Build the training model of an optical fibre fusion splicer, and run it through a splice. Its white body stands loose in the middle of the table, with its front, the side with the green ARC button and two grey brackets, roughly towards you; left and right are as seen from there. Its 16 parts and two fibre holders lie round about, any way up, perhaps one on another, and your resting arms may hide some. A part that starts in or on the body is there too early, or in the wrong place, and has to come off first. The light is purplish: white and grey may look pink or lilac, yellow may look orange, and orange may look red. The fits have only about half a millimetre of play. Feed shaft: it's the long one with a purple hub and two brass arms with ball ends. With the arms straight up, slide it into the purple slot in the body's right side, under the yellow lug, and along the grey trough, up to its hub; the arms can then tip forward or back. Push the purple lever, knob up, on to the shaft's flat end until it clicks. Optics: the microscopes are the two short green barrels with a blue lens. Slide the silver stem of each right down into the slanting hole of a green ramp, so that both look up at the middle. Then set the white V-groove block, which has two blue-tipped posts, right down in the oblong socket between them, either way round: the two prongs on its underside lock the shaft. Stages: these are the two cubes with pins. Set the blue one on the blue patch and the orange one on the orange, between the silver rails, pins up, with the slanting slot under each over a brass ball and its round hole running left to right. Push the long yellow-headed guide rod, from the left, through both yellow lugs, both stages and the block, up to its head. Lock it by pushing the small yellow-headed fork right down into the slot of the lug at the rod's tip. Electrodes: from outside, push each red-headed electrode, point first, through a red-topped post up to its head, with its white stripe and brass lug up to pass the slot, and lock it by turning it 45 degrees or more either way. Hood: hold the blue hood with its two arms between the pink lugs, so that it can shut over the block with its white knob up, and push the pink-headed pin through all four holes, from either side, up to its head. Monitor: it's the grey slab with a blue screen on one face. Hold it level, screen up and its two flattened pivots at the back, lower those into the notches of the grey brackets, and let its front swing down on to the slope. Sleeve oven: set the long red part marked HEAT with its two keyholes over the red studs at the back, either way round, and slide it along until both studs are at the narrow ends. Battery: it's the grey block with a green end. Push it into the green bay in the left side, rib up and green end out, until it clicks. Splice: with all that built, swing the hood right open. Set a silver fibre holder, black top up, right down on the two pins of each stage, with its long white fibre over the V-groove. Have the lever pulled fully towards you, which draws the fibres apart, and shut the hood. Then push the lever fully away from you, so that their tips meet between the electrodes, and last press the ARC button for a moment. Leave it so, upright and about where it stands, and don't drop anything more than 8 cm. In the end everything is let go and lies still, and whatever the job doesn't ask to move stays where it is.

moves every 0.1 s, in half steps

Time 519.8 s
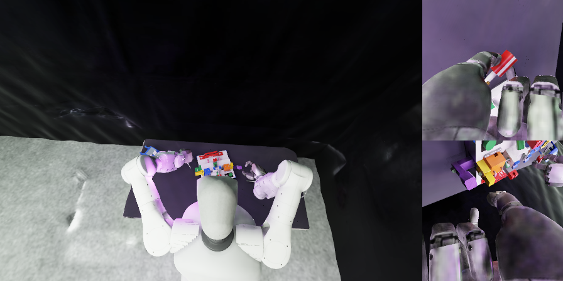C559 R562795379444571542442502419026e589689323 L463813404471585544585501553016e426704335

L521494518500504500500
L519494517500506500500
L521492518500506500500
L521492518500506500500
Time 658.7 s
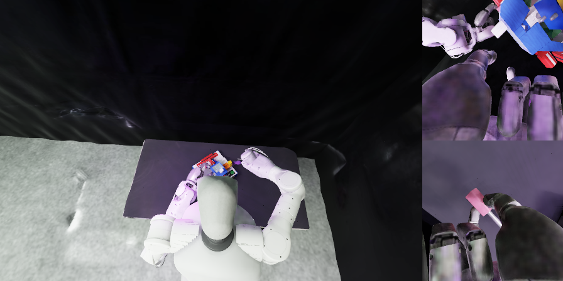C559 R583816402543590492484498401015e601725323 L505792374587536535460506591030e437787261

R504476495499518515500 L483500507494488479500
R499476496499520515500 L483500507494488479500
R494474494501522517500 L478498509495486477500
R498480495499518515500 L481498506496488482500
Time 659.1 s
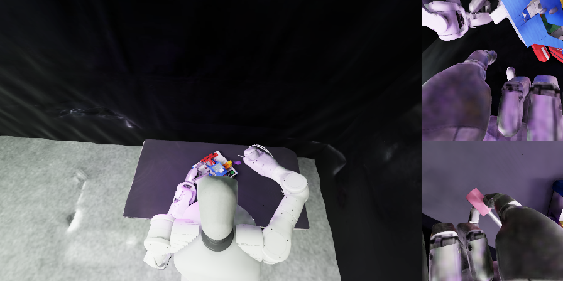C559 R582810401530594486470495405015e605723322 L500791376587523543453517587030e441787257

R494482494499518515500 L483498507496488482500
R487478494501522517500 L480498508495486477500
R489482496499518515500e483438513 L481498506496488480500
R485480499501516511500 L483498507496490482500
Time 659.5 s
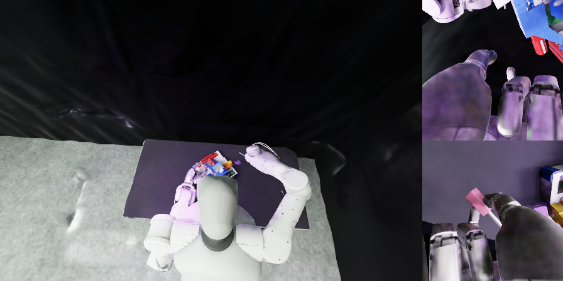C559 R580807400517597482459490409015e604717322 L497791377586513549449525582030e445788255

R480478497502518513500 L480498508494488479500e503500497
R480478497501520515500 L480498508496486480500e499500496
R480482497501518515500 L483500507496488482500
R478484497502516513500 L483500507496490480500
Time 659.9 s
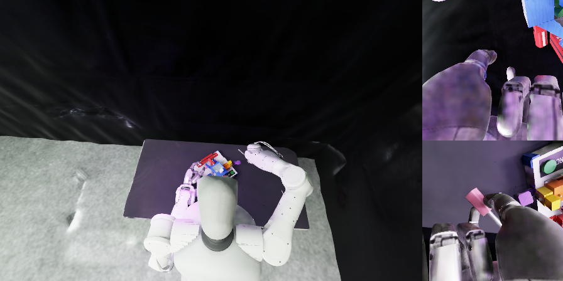C559 R575803399503598481447485416015e600707324 L492791379582502557446536576030e447788254

R478484497500518513500e477464505 L481498506496488480500
R485488499499512508500 L488498504496492488500e491500501
R484490499501510509500 Le475498506
R476490496500516513500
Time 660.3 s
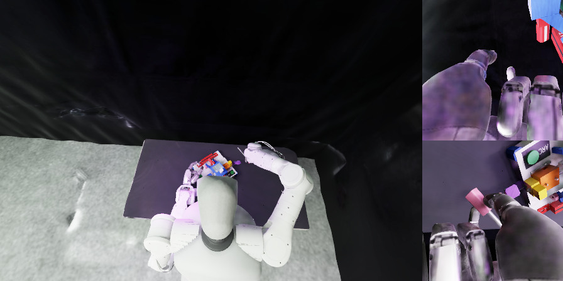C559 R570801398491598481439479424015e597702324 L490791380579496561446543572030e446788254

R476486496500516513500e480474502
R480488497501512511500
R480490497501512511500
R478492497499516510500e482480502 Le484498505
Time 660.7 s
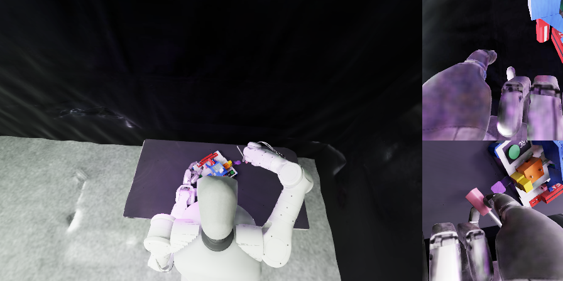C559 R566799397481597482434474429015e595699324 L490791380579496561446543572030e446788254

R476490496501516511500e478476503 Le481498506
R475488498501512511500
R477490499501512511500
R476490496501514511500
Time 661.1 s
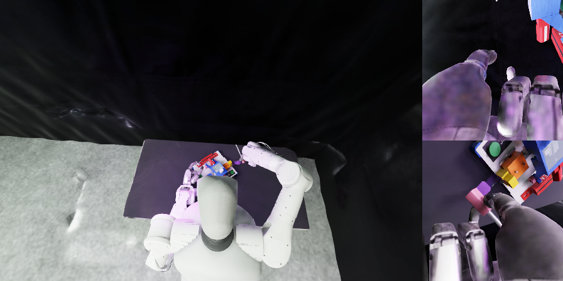C559 R561797396471595484429468437015e593696324 L490791380579496561446543572030e444787254

R476492496499514510500e476478502
R475492498499514510500e472476503
R482494498500508506500
R482494498502508507500
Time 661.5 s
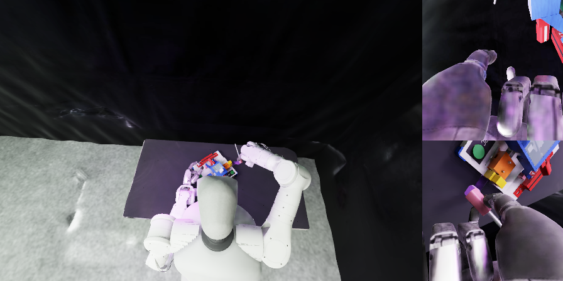C559 R555795395462592487426462444015e589692325 L490791380579496561446543572030e444787254

R476492496501512511500
R476492496499514510500e472478501
R475494498499514510500e461474502
R477492499502508507500
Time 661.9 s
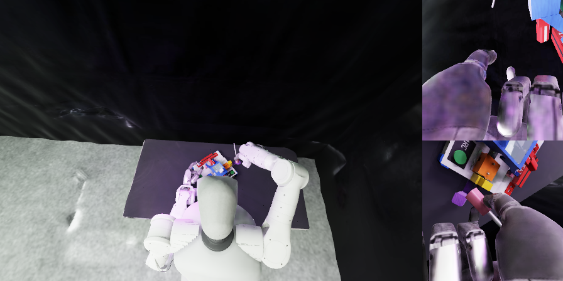C559 R550793394454588491424456452015e585689325 L490791380579496561446543572030e443787255

R480496497502508507500
R475494498499512508500 Le490498503
R474494495499512510500e468482502 Le489498502
R474496495501512511500e460478501
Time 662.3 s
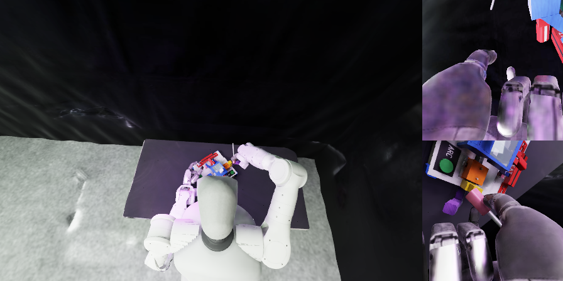C559 R545792394447585495424450459015e582687325 L490791380579496561446543572030e442787255

R473494497502510507500
R473496497500510506500
R473496497499512508500
R473498497499510508500e477492500
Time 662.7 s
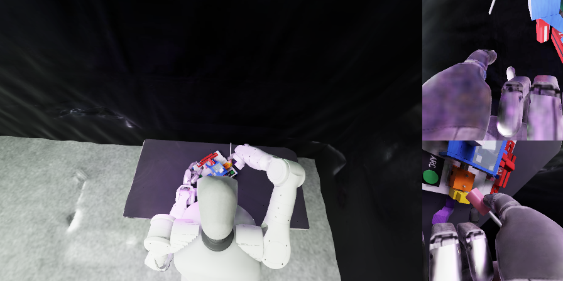C559 R539791393442581500424445465015e580686325 L490791380579496561446543572030e442787255

R475498498499510508500e472490501
R472496497499510508500
R478496497500508506500
R478498497500508506500
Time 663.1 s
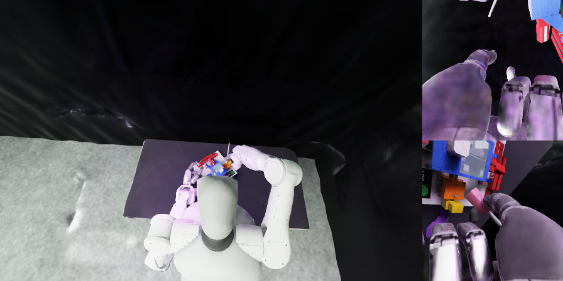C559 R534791393438578503425441469015e577685325 L490791380579496561446543572030e442787255

R473498497500510506500
R473500497500508506500e482498502
R473500497499508508500e482498502
R472498497499508508500
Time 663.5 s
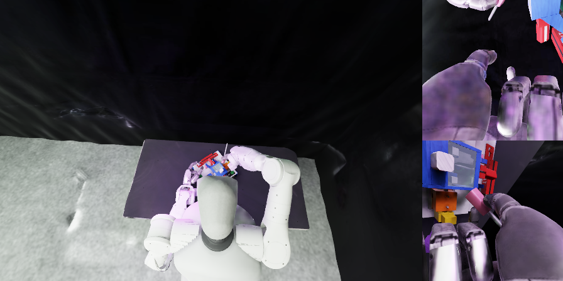C559 R528790392433574508427436475015e574685325 L490791380579496561446543572030e442787255

R472498497500510506500
R480500497501508504500
R480500497501506504500
R475500498500508506500
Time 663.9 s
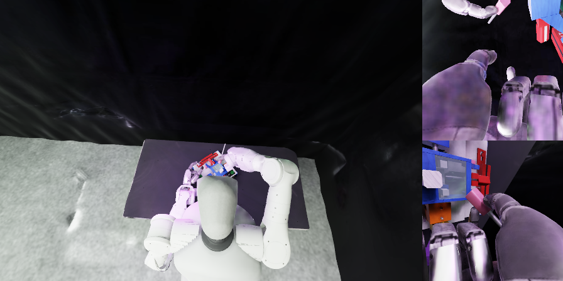C559 R522790392431571512428433480015e574686326 L490791380579496561446543572030e442787255

R473500497499508508500
R472500497498508506500
R472500497498508506500
R473500497500508506500
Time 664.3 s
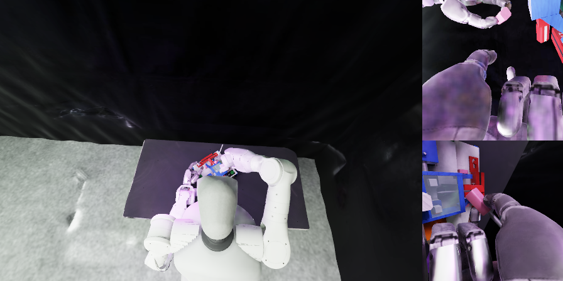C559 R517790391428568515430430484015e573687326 L490791380579496561446543572030e442787255

R477500499500508506500
R482500498501504504500
R484500499501504503500
R482500498499506504500
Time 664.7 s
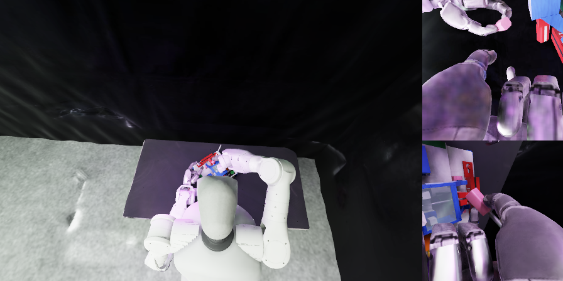C559 R512790391426565520433427487015e572689327 L490791380579496561446543572030e442787255

R482502496499504504500
R486500497501504504500
R485500499501504504500
R487500500499504502500
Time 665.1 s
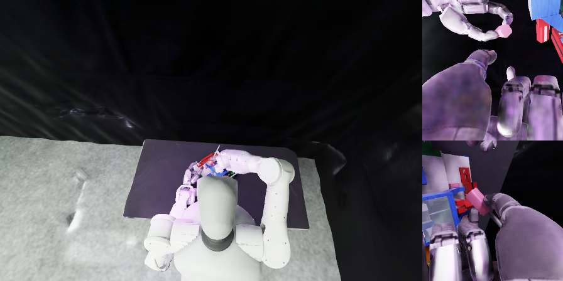C559 R509790391425563521435425489015e572690328 L490791380579496561446543572030e442787255

R490500499499504502500
R490500499e509512503
R490502499499504502500e509512503
R494502500
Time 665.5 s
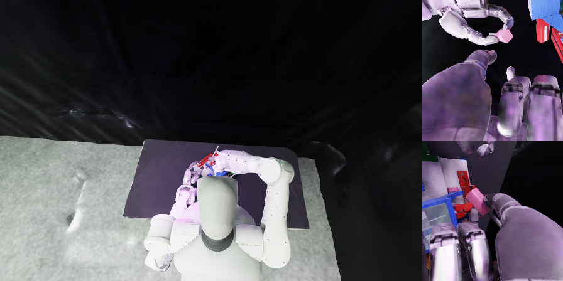C559 R507790390425562523435424492015e573692328 L490791380579496561446543572030e442787255

R494500500501502503500
R492500497
R492500497499502502500
R492500499
